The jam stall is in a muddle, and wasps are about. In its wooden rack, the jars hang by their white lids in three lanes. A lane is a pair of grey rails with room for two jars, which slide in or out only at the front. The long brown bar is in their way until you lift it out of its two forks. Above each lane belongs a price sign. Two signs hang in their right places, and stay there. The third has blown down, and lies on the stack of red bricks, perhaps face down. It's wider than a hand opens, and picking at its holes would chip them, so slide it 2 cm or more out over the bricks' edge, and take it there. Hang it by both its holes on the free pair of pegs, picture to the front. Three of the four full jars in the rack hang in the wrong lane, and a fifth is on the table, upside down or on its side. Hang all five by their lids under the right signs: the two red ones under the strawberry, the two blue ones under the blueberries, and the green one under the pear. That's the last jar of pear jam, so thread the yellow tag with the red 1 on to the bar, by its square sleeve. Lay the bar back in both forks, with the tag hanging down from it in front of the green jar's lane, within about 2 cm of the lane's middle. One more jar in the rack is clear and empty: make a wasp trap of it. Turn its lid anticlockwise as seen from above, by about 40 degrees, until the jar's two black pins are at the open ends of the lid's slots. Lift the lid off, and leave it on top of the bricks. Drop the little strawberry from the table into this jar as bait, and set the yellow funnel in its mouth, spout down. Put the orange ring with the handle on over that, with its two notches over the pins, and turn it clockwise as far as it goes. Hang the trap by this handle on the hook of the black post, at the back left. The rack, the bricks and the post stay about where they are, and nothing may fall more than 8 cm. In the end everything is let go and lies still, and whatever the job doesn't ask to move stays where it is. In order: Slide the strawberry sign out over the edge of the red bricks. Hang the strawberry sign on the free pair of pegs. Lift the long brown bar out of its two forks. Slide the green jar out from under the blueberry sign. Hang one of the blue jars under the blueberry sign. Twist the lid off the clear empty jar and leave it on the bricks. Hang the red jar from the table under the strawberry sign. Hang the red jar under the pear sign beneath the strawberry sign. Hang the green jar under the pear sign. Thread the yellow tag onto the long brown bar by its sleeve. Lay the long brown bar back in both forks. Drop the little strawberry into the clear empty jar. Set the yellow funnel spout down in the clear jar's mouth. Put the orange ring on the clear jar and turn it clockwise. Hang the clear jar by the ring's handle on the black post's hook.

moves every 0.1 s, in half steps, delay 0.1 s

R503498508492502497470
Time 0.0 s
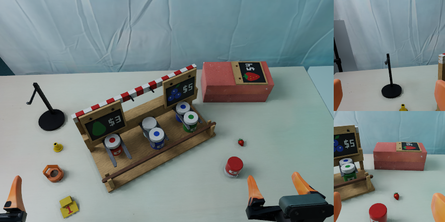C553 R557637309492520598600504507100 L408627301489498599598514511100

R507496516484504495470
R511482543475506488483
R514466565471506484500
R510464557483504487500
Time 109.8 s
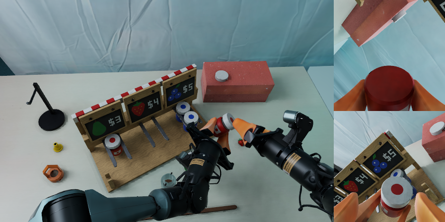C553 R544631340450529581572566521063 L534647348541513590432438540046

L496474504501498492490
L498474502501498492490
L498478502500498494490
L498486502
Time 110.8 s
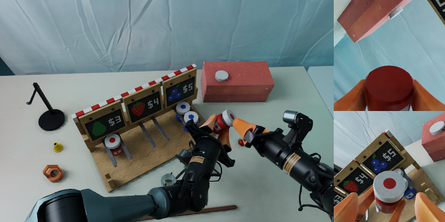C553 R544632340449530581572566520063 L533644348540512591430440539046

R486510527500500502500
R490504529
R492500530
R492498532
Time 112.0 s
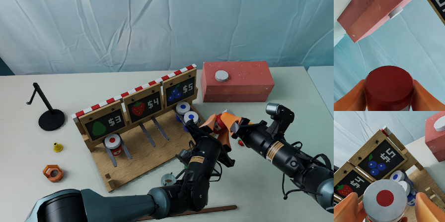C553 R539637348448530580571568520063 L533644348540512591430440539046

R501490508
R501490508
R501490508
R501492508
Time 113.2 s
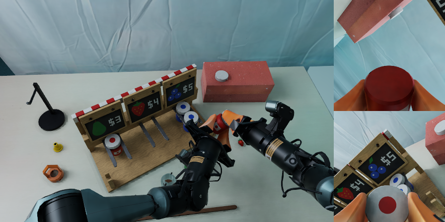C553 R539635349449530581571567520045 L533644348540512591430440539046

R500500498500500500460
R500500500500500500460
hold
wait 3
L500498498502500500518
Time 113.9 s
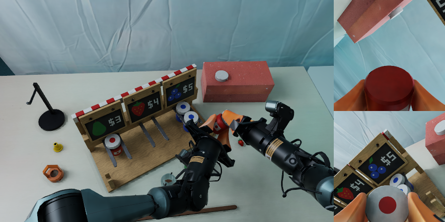C553 R539635349449530581571567520045 L533644348540512591430440539046

L500498498502500500518
L500498500500500500515
L504504498
R498498498 L504508496
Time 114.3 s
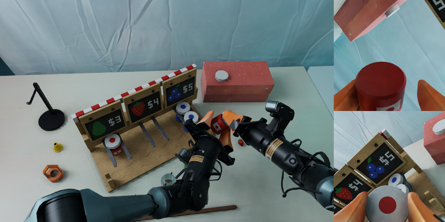C553 R539636350450531581572567519045 L533642349539510591429440537063

L504510496
L504510496
L494508474
L483504453
L464492442501500510500
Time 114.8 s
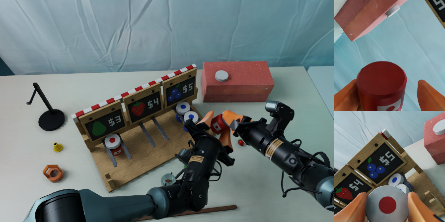C553 R539636349450530581572567520045 L532642346540511591430440539063

L450478439505500516500
L453478455507498516500
L447464481511500523500
L440456500512500529500
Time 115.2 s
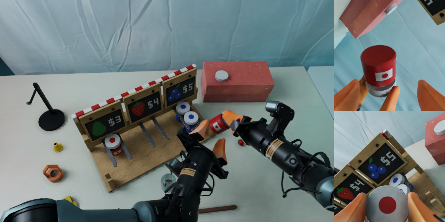C553 R539636349449530581571567520045 L527638338541511590434436539063

L437452508512502533500
R490498497500498496490 L441448518512502531500
R480498495503496490490 L444450524512504529500
R474498494503496486490 L444450528512504527500
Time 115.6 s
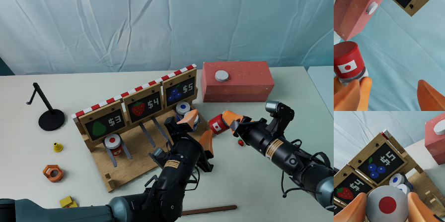C553 R538636349449530581572567520045 L518627339541511591443426534063

R480498497503498488490 L461468520509504521500
R472502494505498484490 L463466522509504519500
R460504491505496478490 L462462526509504519500
R451506489508492472490 L454452531511504521500
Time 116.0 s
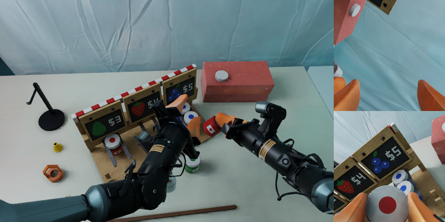C553 R533636348449532579576560525045 L511619343541509591449420531063

R466506492505496480490 L464466524509502517500
R466512492505496478490 L465464522511502515500
R458518491506494476490 L462460526511502515500
R449524489508492470490 L456450529513504517500
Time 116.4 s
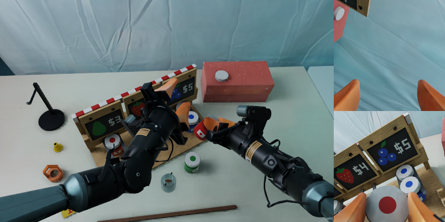C553 R526638346449536578582549531045 L505610348542507591454416528063

R443536486508492468490 L458454527511502515500
R439550486508492466490 L467458522511502513500
R449552487504494470490 L479470517507502510500
R453558487504492470490 L489482509505502508500
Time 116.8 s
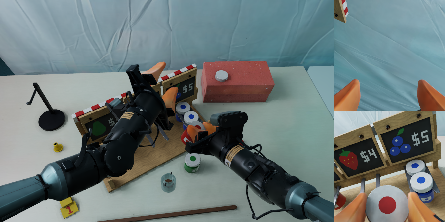C553 R515642343450540577586533539045 L498603352542504591459412524063

R451564487504492470490 L496492504504502506500
R445568486506490468490
R445568486508490470490
R450562491508492474490
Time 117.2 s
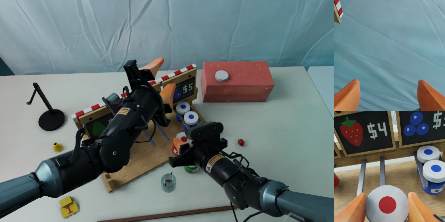C553 R507653341453547575588517544045 L497601353543504590460411523063

R454552493507492478490
R460540495509494485490
R468522500507496490490
R471510510506498494490
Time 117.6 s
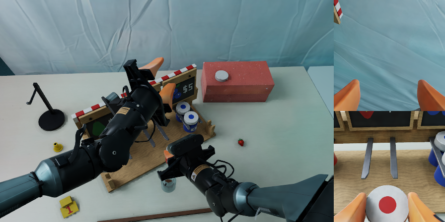C553 R501663338456551574587504549045 L497601353543504590461411522063

R471506516
R471506518504496498490
R473504514
R477500515
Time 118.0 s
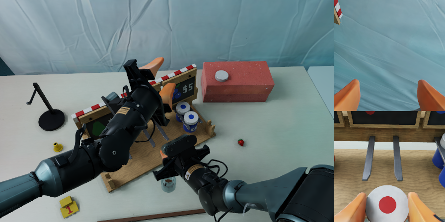C553 R498666340458551575587501549045 L497601353543504590462410522063

R477496515
R477494517
R477494519
R483496513
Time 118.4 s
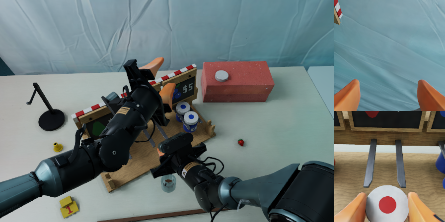C553 R496666342457550575587501549045 L497601353543504590462410522063

R488500507
R490502503
R490502501
R490500501
R490500501
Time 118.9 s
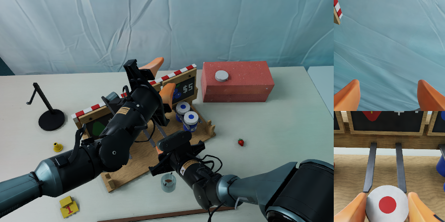C553 R495665343457550575587501549045 L497601353543504590462410522063

R492500501
R494500502
hold
hold
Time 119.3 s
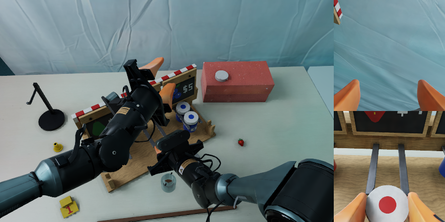C553 R494665343456550575586501550045 L497601353543504590462410522063

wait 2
R498500504
R495500510500500498490
R493500512
R493500514
R495500516
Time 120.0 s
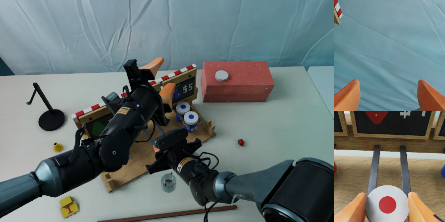C553 R493665344456550574586500551045 L497601353543504590462410522063

R497500514
R495500514
R495500514
R495500514
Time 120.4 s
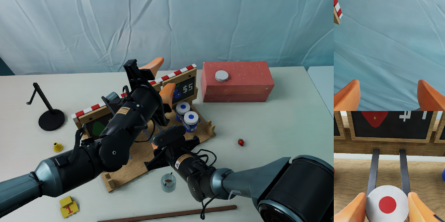C553 R492666347456551574586500551045 L497601353543504590462410522063

R493500514
R493498514
R493500514
R493498514
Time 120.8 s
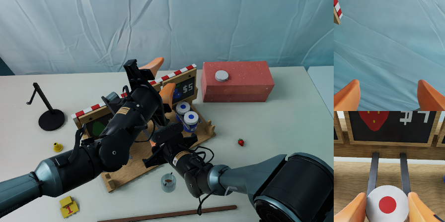C553 R491666349456551574586500550045 L497601353543504590462410522063

R493498514
R493498514
R493500514
R493500514
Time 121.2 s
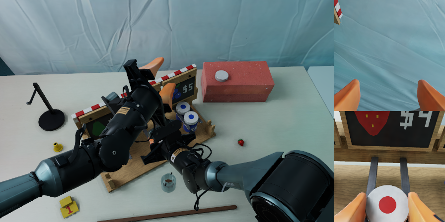C553 R489666351456551574586500550045 L497601353543504590462410522063

R493500514
R493498514
R493498516
R493498514
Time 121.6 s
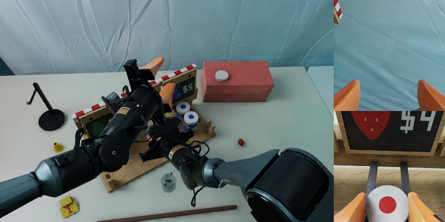C553 R488666353456551574586500550045 L497601353543504590462410522063

R493498514
R493498514
R493498512
R493498514
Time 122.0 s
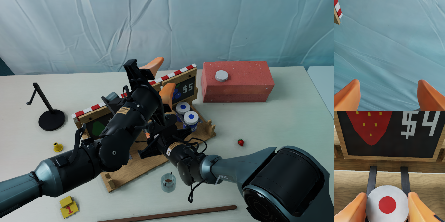C553 R487666355456551574586500550045 L497601353543504590462410522063

R493498514
R493498514
R493498514
R491496515
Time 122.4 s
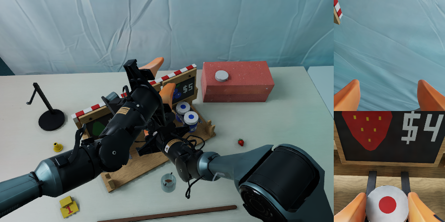C553 R486666357456551574586500550045 L497601353543504590462410522063

R493496514
R493496514
R491498513
R493498514
